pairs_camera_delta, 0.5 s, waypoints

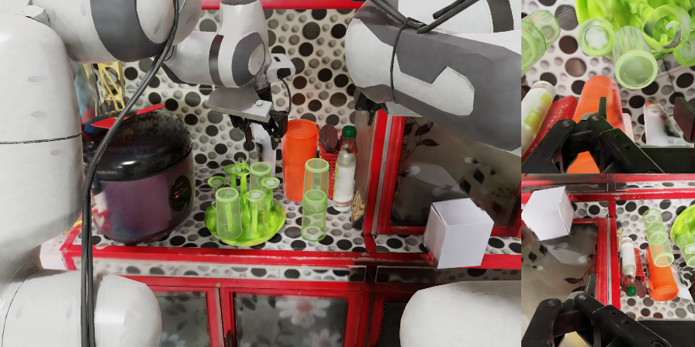R 213 -79 726, 4 47 88, -100 -4 6, 87. L 3 -73 1098, 12 72 68, -88 -24 41, 64. Camera 738, -2 -84 -54

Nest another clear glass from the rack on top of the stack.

R: grip=+1 | L: position x=-1 y=+65 z=+42 rotation rx=+0.1 ry=+3.6 rz=+2.7
